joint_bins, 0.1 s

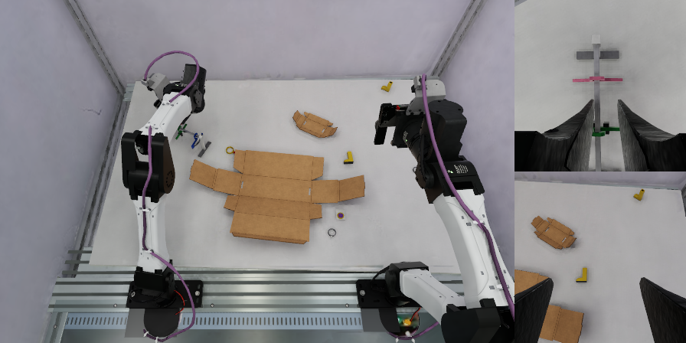R joints 4 58 61 -23 1 0, 339 -284 293, 94 4 -34, 5 -100 1, 85. L joints -9 130 112 -47 -49 -60, 524 332 100, 39 70 -60, 88 -47 3, 22. Camera -167 21 946, 50 4 -87, 0 -100 -4

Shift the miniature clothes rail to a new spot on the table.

128 128 128 128 128 128 255 128 127 127 129 128 128 66
